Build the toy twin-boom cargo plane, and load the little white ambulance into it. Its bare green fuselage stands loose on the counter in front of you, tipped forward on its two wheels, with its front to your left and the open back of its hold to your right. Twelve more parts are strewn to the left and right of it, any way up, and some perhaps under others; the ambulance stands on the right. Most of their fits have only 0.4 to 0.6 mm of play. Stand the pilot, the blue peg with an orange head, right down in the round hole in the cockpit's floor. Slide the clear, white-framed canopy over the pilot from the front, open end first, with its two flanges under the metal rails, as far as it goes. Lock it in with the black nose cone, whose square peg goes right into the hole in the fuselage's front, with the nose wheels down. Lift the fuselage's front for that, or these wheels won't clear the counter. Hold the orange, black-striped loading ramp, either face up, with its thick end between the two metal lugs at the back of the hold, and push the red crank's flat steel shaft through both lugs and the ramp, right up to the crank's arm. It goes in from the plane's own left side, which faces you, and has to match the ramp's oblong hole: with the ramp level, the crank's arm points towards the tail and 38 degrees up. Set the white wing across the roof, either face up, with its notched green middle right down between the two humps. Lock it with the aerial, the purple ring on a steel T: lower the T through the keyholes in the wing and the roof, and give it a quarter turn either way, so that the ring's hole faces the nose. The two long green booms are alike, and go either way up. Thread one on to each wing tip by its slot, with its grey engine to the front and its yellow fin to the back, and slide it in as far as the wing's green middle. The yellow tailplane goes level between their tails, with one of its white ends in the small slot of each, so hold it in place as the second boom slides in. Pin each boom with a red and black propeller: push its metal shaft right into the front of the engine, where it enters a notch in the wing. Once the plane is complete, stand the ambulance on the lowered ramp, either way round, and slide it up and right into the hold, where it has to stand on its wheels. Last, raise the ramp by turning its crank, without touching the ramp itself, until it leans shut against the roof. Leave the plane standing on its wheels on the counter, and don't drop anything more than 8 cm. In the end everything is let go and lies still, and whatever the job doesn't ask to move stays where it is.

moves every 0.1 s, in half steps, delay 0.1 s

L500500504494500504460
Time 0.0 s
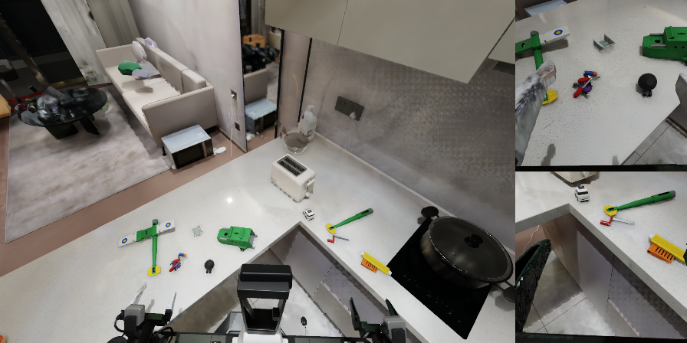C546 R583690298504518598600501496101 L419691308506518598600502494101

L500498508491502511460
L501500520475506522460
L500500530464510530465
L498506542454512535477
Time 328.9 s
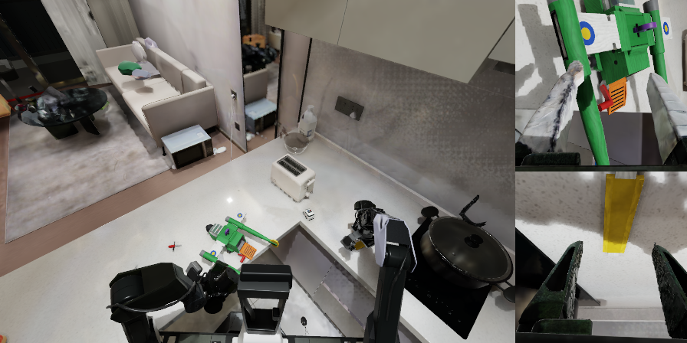C546 R618730365532594511464501593052 L458710338491556583559436549055

R502504498 L476454507471546522500
L477462509471548522500
L474476508469548522500
L475482510469546524500
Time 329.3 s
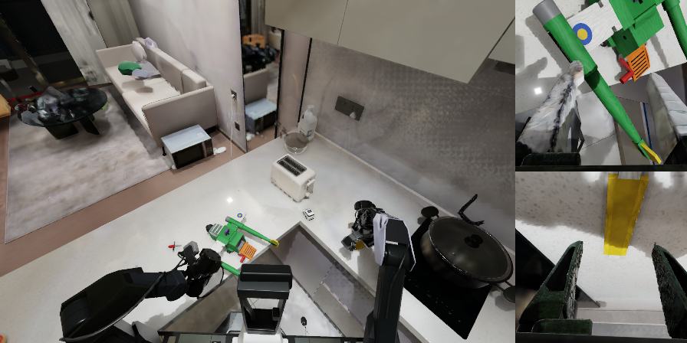C546 R618731365532594510464502593052 L456704338509574566585459533055

L474496508469546526500
L474504508467546526500
L474520508465546526500
L476530507466548528500
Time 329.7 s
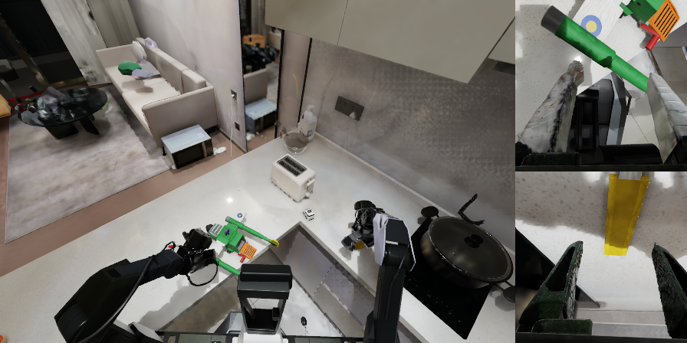C546 R618731365532594510464503593052 L452703339516589543598480505055

L476542505466548528500
L478550503464548528500
L478558503466546528500
L480562501468544528500
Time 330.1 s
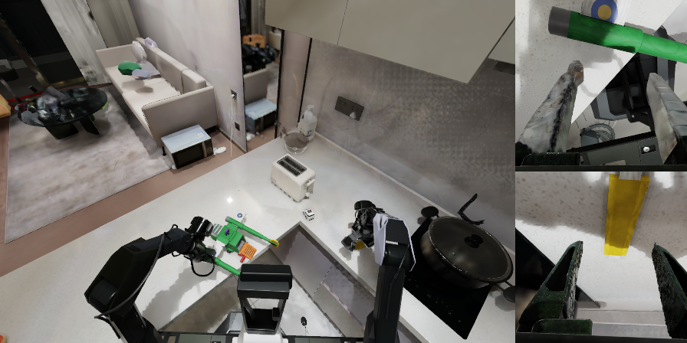C546 R618731365532594510464503593052 L449711340509598517596496471055

L484548499475530520500
L488534499483516513500
L492516498492506506500
L496506498
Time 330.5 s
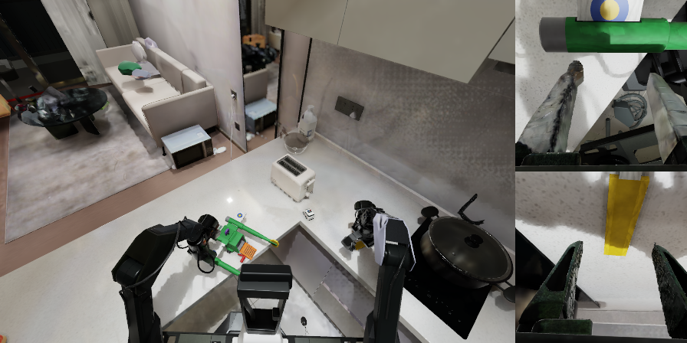C546 R618731365532594510464503593052 L447719341501600501589500454055

L494500498
L494500498
L494500496
L496500496
L496500496
hold
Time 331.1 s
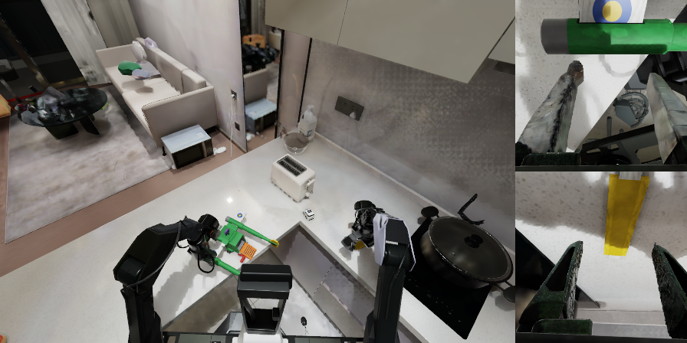C546 R618731365532594510464503593052 L447720341500600501588500453055

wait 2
R498508502
R496516504
R498532508502500502500
R499544512502498502500
R502546506
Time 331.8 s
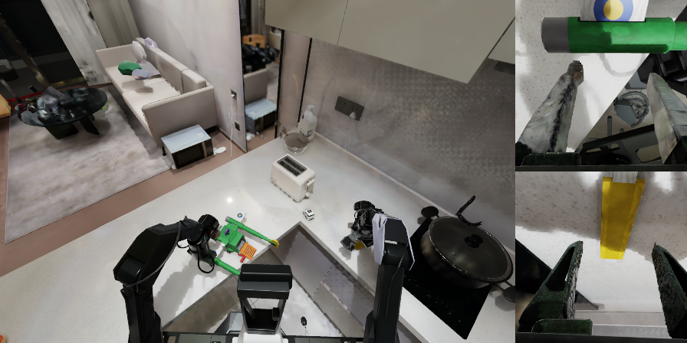C546 R618734367532594511464501593052 L446720341500600501588501453055

R508544502
R508538500
R508532502
R508524500
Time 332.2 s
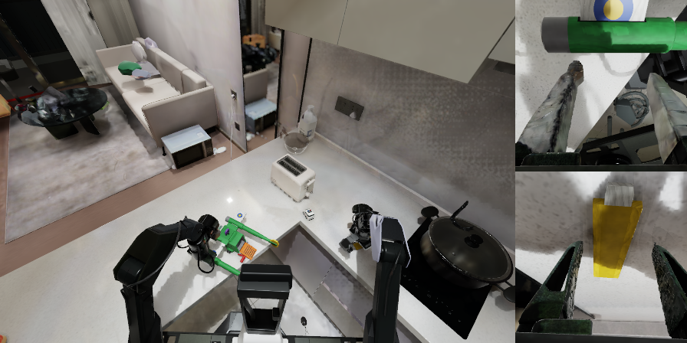C546 R619740368531594511463501593052 L446720341500600501588501453055

R506518500
R504510500
R502504500
hold
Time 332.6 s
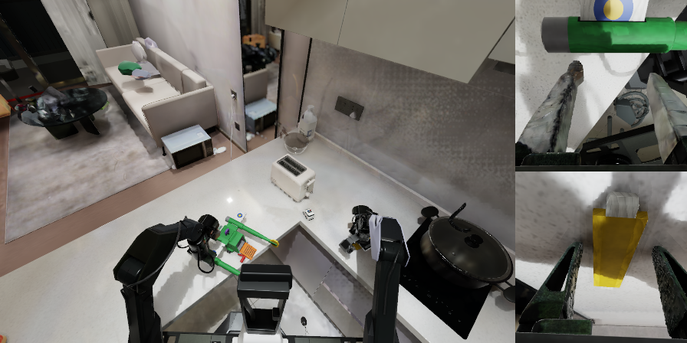C546 R620743368531594511463501593052 L446720340500600501588501453055

hold
R502502500500500500465
R500502498500500500465
R500502498498500500477
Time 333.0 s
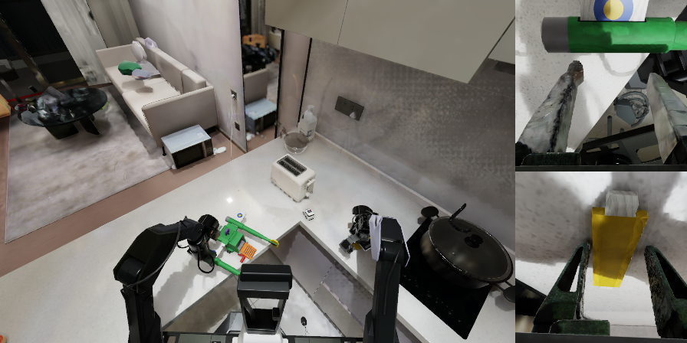C546 R620743368531594511463501593035 L446720340500600501588501453055

R500502498498500500489
R500502498500500500489
R500502496498500500489
hold
hold
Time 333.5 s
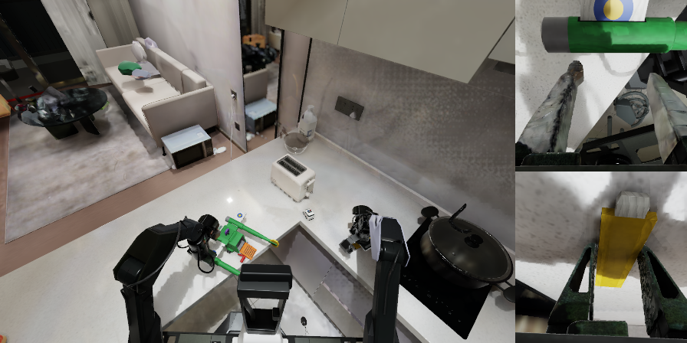C546 R620743368531594511463501593029 L446720340500600501588501453055

hold
hold
R500492498
R498482498
R487456483
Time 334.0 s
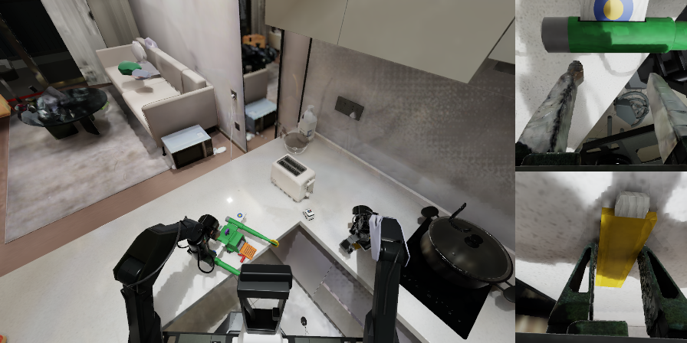C546 R620743368531595510463502593029 L446720340500600501588501453055

R476434469502496498490
R455410453506488498490
R436398442510484497490
R422394435510484499490
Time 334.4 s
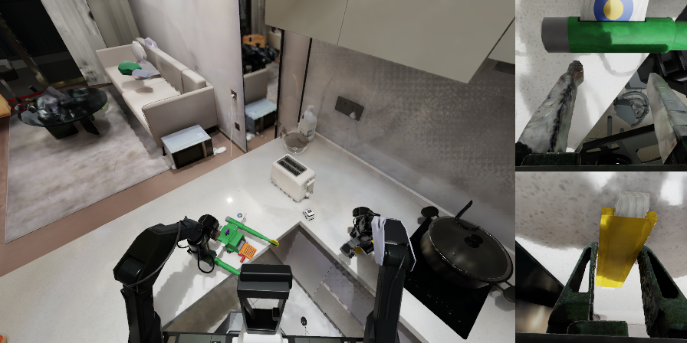C546 R615735358530595507460506591029 L446720340500600501588501453055

R416394435512484499490
R410400437510482499490
R404406436510480499490
R394414442510478499490
